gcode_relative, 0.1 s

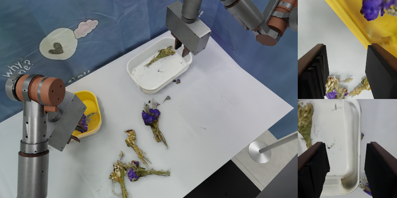R 464 -196 159, -1 1 -100, -100 6 1, 31. L 462 239 107, -16 -7 -99, 47 -88 -1, 30. Camera 176 190 809, 31 -26 -92, -64 -77 0

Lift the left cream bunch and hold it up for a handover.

T1 G91 G1 X0.0 Y0.0 Z0.0 A0.0 B0.0 C0.0 S31.2
T2 G91 G1 X-30.5 Y-0.9 Z-7.3 A1.0 B-0.7 C-8.1 S30.1
